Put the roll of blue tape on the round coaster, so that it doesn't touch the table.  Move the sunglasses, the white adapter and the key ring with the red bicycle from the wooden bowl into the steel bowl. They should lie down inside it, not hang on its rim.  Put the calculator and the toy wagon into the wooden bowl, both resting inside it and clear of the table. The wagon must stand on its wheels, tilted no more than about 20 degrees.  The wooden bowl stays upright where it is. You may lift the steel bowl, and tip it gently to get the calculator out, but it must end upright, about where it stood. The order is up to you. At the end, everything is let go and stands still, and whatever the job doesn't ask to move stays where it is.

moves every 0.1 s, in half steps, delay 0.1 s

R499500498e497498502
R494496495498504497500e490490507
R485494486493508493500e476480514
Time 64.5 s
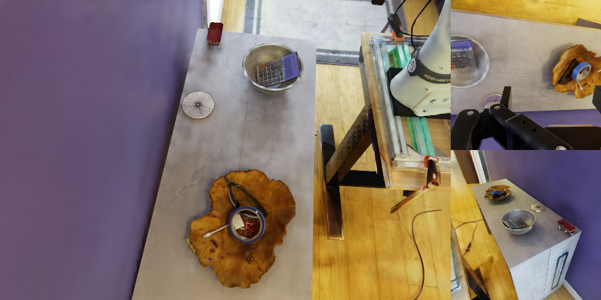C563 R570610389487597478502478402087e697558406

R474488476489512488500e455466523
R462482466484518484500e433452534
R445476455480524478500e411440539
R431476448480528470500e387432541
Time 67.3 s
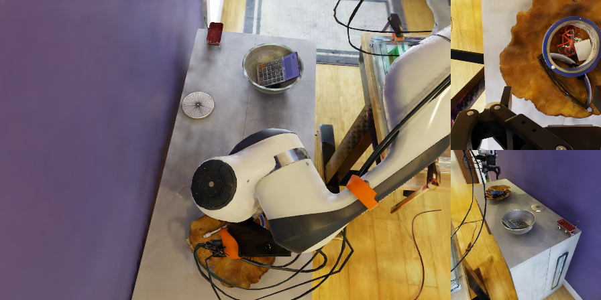C563 R520688304527594521404526504087e603586343

R506544455521508512500e507572464
R501524470513506508500e503552479
R496508483506506505500e498532489
R493496490504506502500
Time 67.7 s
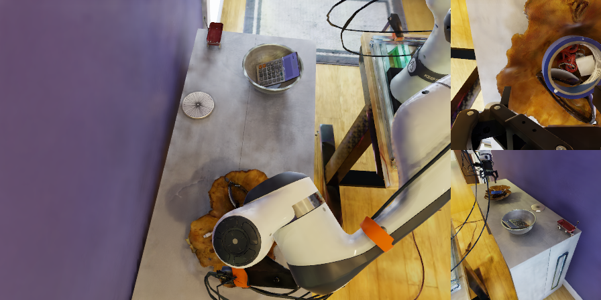C563 R522697298521593530402519508087e606595337

R495490493
R497490492
R499492491
R499494491
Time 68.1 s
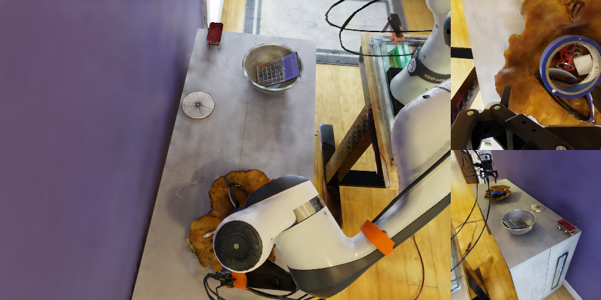C563 R522696298521593531402519510087e606597337

R498496494
R498500497
hold
hold
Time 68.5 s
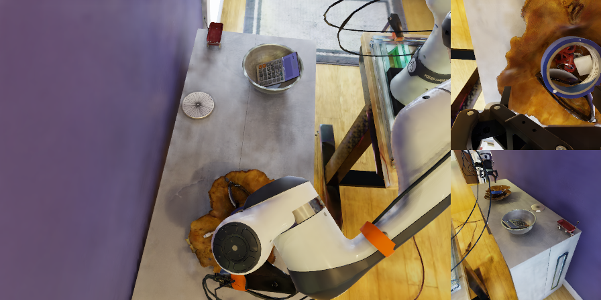C563 R522696297521593531402519511087e605597337

hold
hold
hold
hold
R505518504499500498460
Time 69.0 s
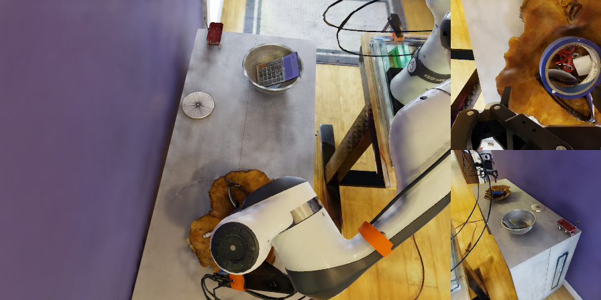C563 R522696297521593531402519511087e605598337

R508538509501500497460
R512554514502500496460
R511562516502500496460
R509550513502500499469
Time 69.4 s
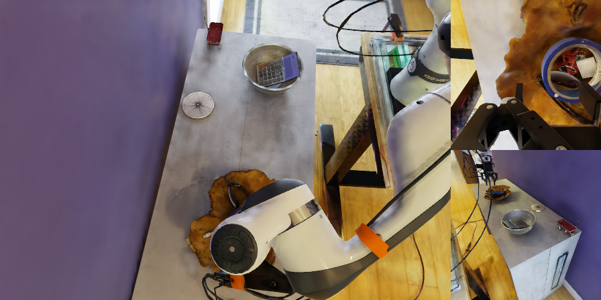C563 R523700299523592532403520512058e605600336

R506544508500500500479
R505536507497498502489
R505532504
R505528507
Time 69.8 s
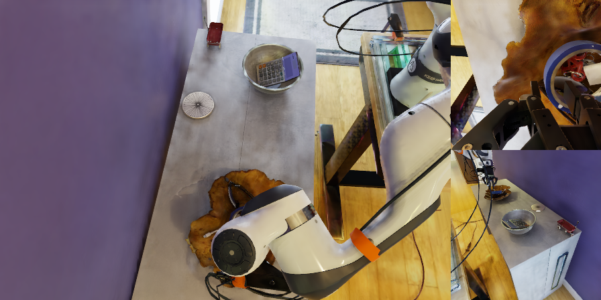C563 R524706300524591533403521512032e604603336

R507526507
R507526507
R509524506
R509522506
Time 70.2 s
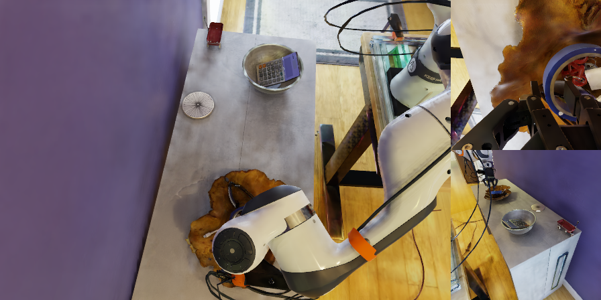C563 R524709301524591533403521513032e604604336

R509522506
R509516506
R508512504
R507508503
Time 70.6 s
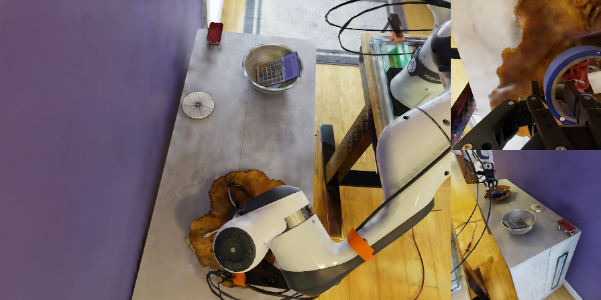C563 R525711302524591533403521513032e605604335

R507508503
R505506504496496501468
R505506504496496501468
R508504504497496499472
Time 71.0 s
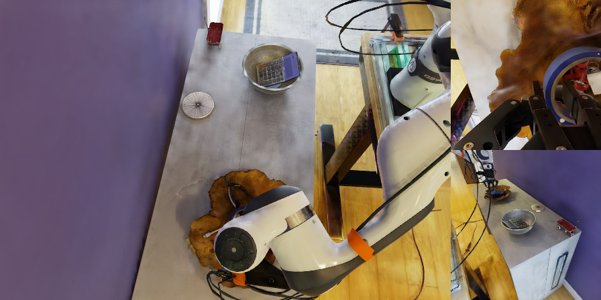C563 R524712302523592533403520513018e605604335

R508500504497498499482
R507498503499498498488
R508500502499500498488
R507500500499500498489
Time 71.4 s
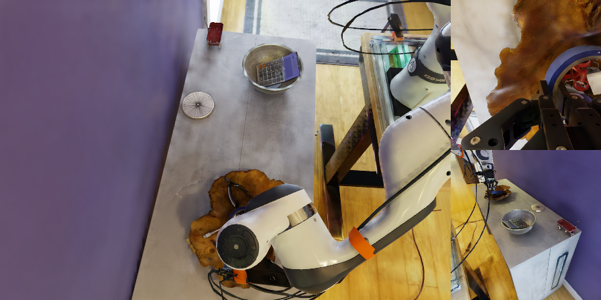C563 R525712302523592532403520512012e606603335

R504502499
R504502499
hold
hold
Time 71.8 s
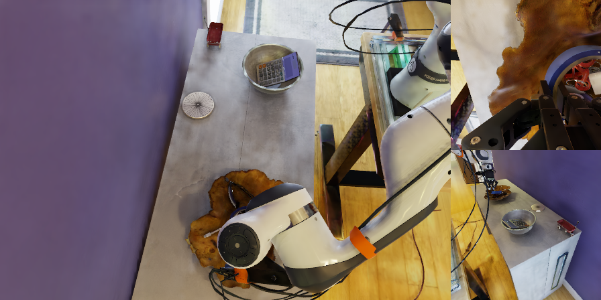C563 R525712302523592531403520512012e606602335

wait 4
R502472499
R502442499
R499406503
R495374513
R482374541501494502490
R475388566499490503490
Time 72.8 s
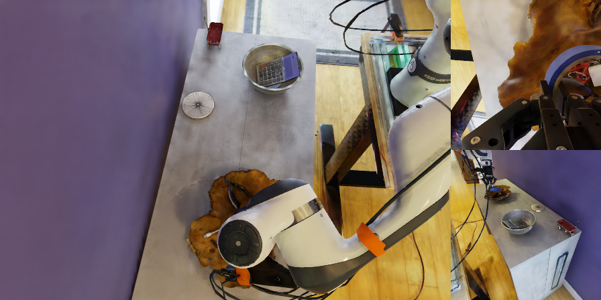C563 R526703301523593530403521511012e607597336

R472426590497486502490
R468456602497484502490
R464476607495482506490
R461484606496482508490
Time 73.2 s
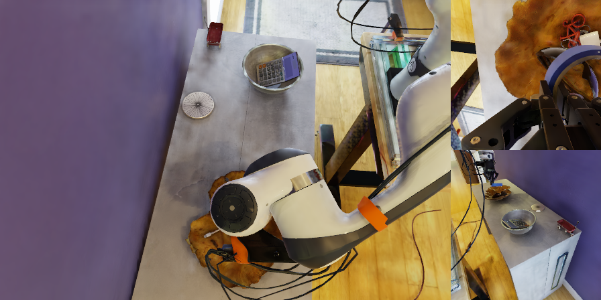C563 R521694312522594528403522502012e609587339

R463484605496482508490
R464480603494482509490
R461476602493482507490
R458472601493482507490
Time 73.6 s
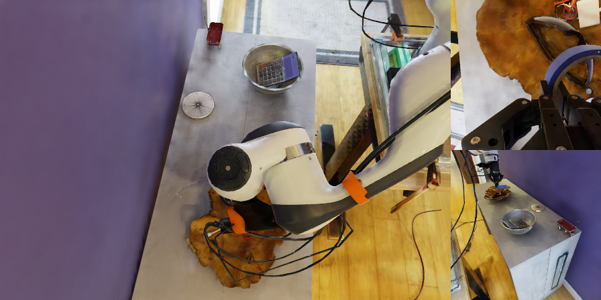C563 R518696324519595526402521493012e609583341

R458472601493482507490
R455472601491482508490
R454474602491484508490
R452472603491484508490
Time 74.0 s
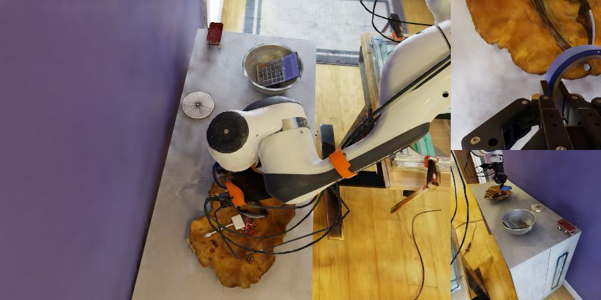C563 R514696337515596524403519483012e609578344

R451472602491484508490
R450472600490482507490
R450472600490482507490
R448472601490484507490
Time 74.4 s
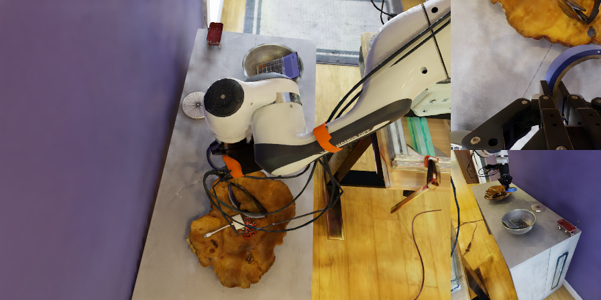C563 R509697351512597520405517473012e606575349

R449472598488484508490
R447474597488484508490
R448476594488484508490
R448478591487484506490
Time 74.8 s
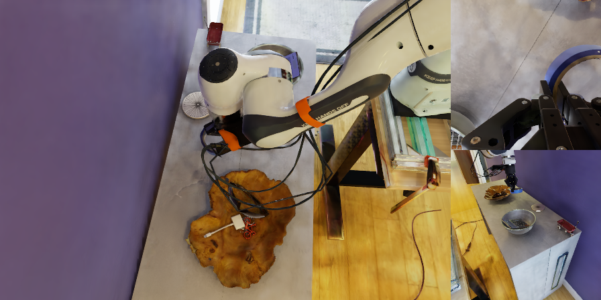C563 R504697367509598517409515462012e602572354

R448478591486486507490
R447478592486486507490
R445478593487486509490
R445478593487484509490
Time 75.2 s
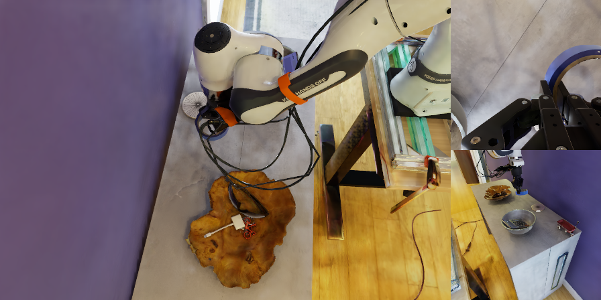C563 R499698379507599513412512453012e597571360

R446478595487484509490
R446478595487484509490
R446480598487484509490
R443482597487484509490
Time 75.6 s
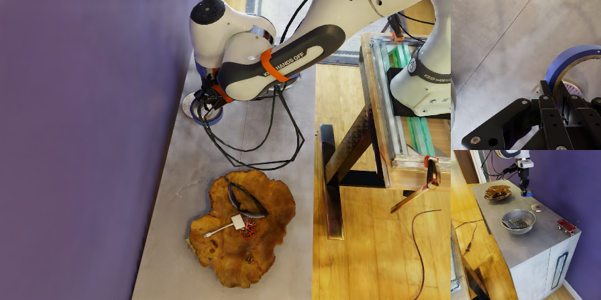C563 R495698392504600508417508444012e592571367

R442490596487482509490
R438496591487482509490
R445494572490486507490
R449504559495492506490
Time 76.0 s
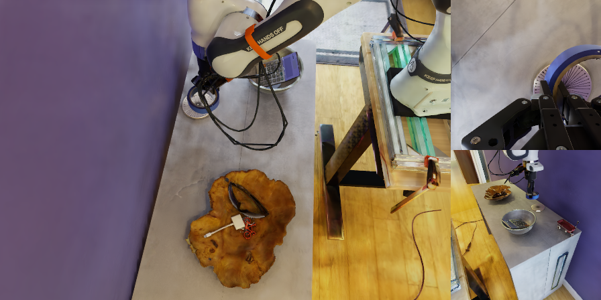C563 R492700403503600501423503436012e587571374

R453512549499498506490
R455520543
R456522545503502505490
R457518544505502507490
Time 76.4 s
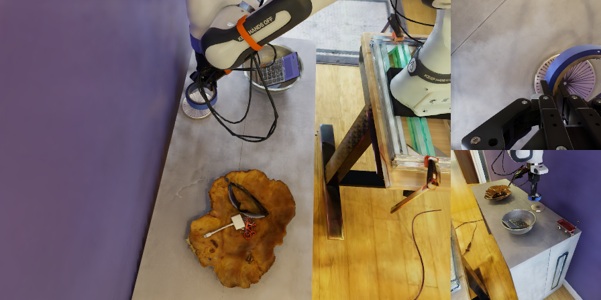C563 R491703406503600498424501435012e584572378

R458516541505502507490
R460512537505502507490
R460512534503502505490
R460512534503502505490
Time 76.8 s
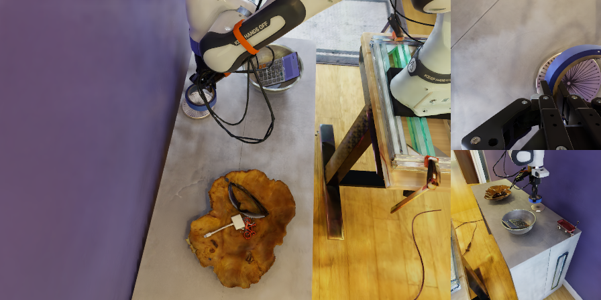C563 R490706407502600498425501434012e583574378

R462512536503502505490
R462510536505502507490
R463506535505502507490
R462500533505504507490
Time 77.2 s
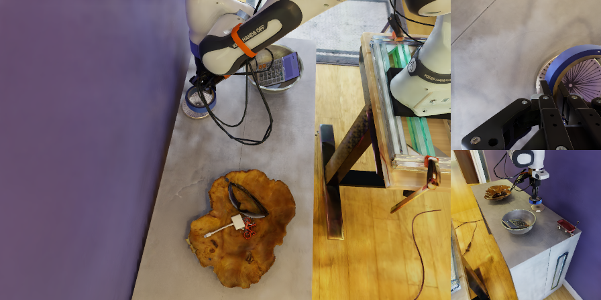C563 R490708407502600498425501434012e582576378

R464496532503504505490
R464494532503504505490
R465492534503504505490
R465494534503504505490
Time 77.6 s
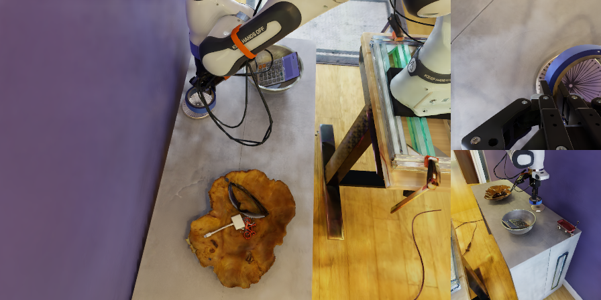C563 R489709407502600498425500434012e581576378

R470494530505502504490
R480498524
R489500512
hold
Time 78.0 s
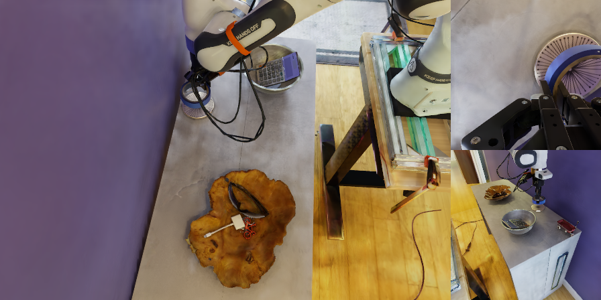C563 R485708411500600500424500435012e580578379

hold
R505498497
R507496495
R507496495
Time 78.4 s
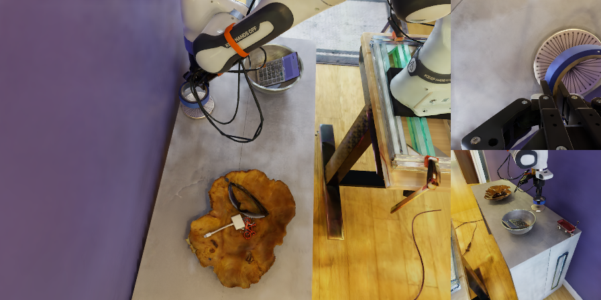C563 R485708412500600501424500435012e579579378

R507496495
R505496497
R506498498
R504498499
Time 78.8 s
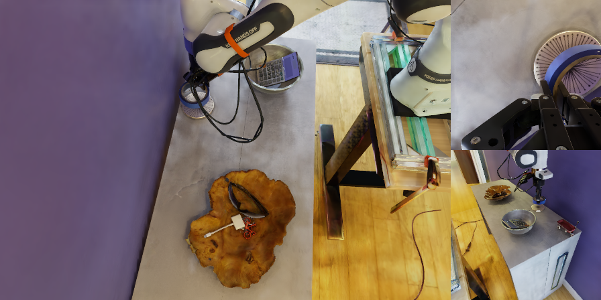C563 R485708411500600501424500435012e579579378

R504498499
R503514498498502501490
R503530498497500502490
R503530498
R500538500498500504490
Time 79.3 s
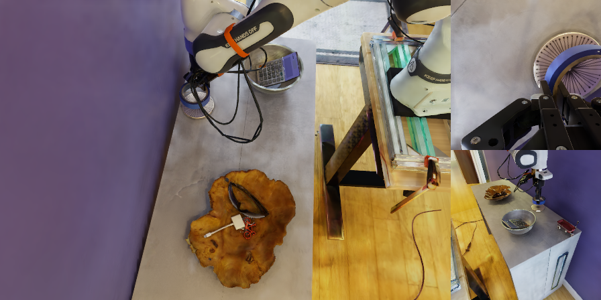C563 R485709411500600499424500435012e579580378

R496540501499500506490
R492534503499500506490
R493532505499500506490
R492530506
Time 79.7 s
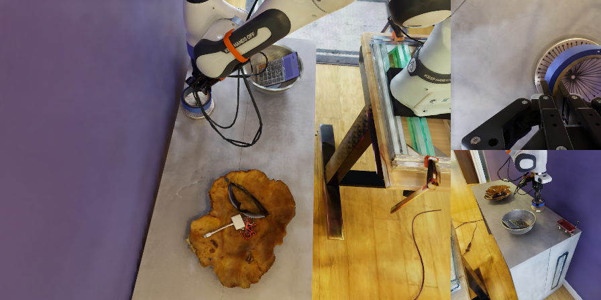C563 R486713410500600498424499435012e578581378

R491524504
R489524505
R488526503
R488526503
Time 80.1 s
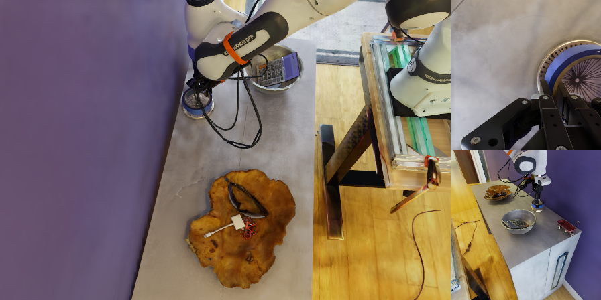C563 R487716410500600498424499435012e578583378

R488524503
R485524503
R483518504
R483516504
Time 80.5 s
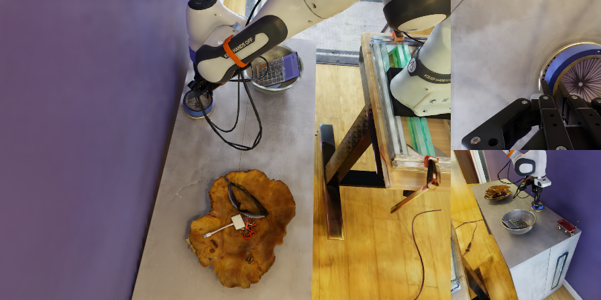C563 R487718410500600498424499435012e577584378

R483512504502500506521
R482510502502500506521
R482510502501500504520
R484510501501500504510
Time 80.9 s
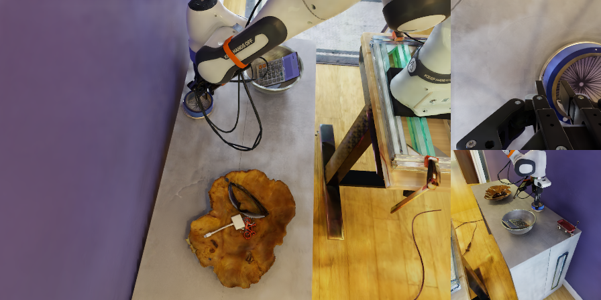C563 R487718411499600498424499435027e577584378

R487510502
R491508504
R495506503
hold
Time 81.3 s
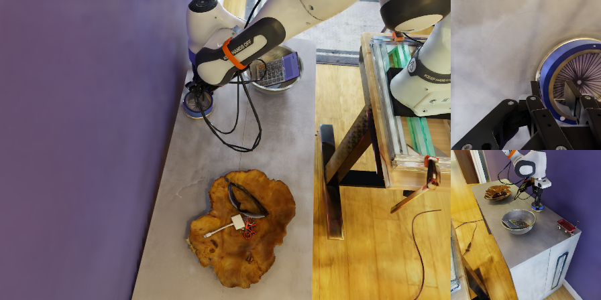C563 R485720411498600499424497435033e576585379

hold
hold
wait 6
R502470499501490502500
R502442499502480503500
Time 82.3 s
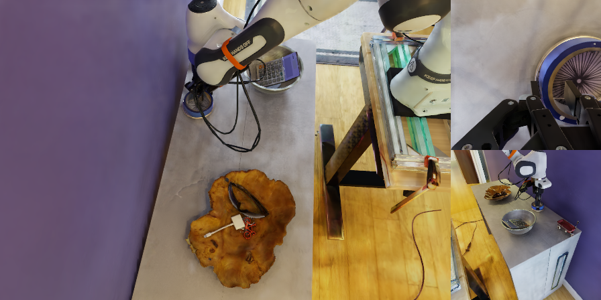C563 R485720411497600499424497435033e576585379

R504404499503470505500
R511376502505462507500
R536368507505458507500
R560374510505454507500
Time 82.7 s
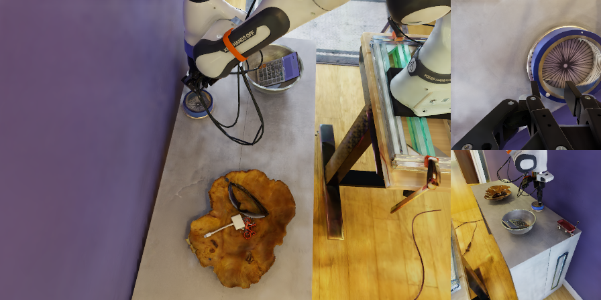C563 R481707412493600501437496422033e580578380

R586398516503456505468
R601422520503458505468
R613448524503460505472
R620464527503464505482
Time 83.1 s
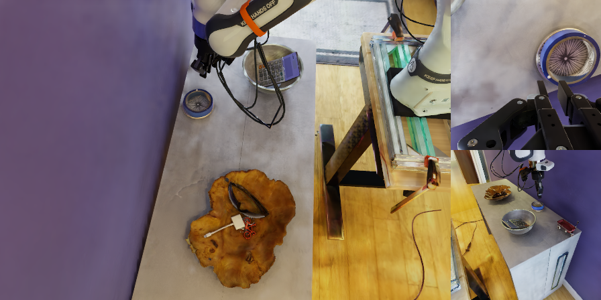C563 R489695416488599501456496410009e588566383

R623474527503466505492
R622478526503466505500
R619478525502466503500
R616476525501466504500
